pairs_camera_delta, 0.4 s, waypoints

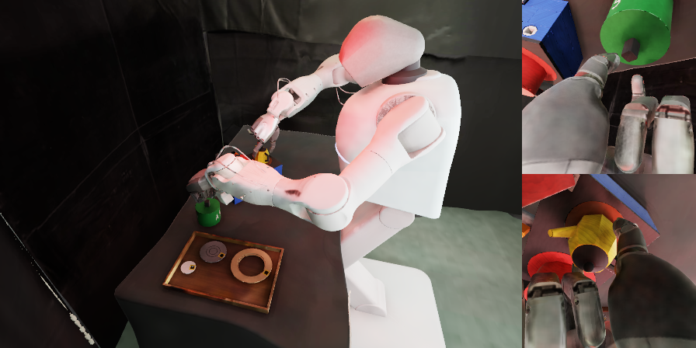R 6 -97 1255, -15 66 73, 85 -29 44, 66, tips -54 -57 200, -52 -138 201, -24 -78 95, -3 -79 90, 15 -86 80. L -195 80 1052, -4 65 76, -100 -3 -2, 27, tips -47 77 195, -46 113 195, -26 77 97, -6 78 92, 12 85 81. Camera 784, 0 -82 -58

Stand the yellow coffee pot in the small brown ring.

R: position x=+1 y=-8 z=-8 rotation rx=+0.1 ry=+0.2 rz=-0.3 grip=+3 thumb thumb_x=+0 thumb_y=+0 thumb_z=+0 index index_x=+0 index_y=+0 index_z=+0 ring ring_x=+0 ring_y=+0 ring_z=+0 | L: position x=+0 y=+0 z=+0 rotation rx=+0.7 ry=+0.3 rz=-0.2 grip=+2 thumb thumb_x=+0 thumb_y=+1 thumb_z=+0 index index_x=+0 index_y=-1 index_z=+0 ring ring_x=+0 ring_y=+0 ring_z=+0
